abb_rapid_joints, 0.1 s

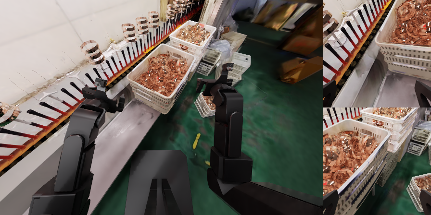R joints -3 5 -2 -120 -5 0 54, 556 -226 412, 94 1 -35, 1 -100 1, 99. L joints -10 -16 -1 130 0 -5 -52, 481 236 397, 92 0 -39, -12 -94 -31, 99. Torso joints 13. Base. Camera 219 23 730, 49 -4 -87, -1 -100 4
T_ROB_R: MoveAbsJ [-3.1,5.2,-1.9,-120.3,-5.4,-0.2,53.7], vmax, fine, tool0;
T_ROB_R: g_MoveTo 99.4;
T_ROB_L: MoveAbsJ [-9.8,-15.7,-0.6,130.1,-0.3,-4.7,-52.5], vmax, fine, tool0;
T_ROB_L: g_MoveTo 99.2;
Set_torso [13.0];
Set_base [0.0,0.0,0.0];

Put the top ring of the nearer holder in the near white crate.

Set_base [9.3,-3.4,0.0];
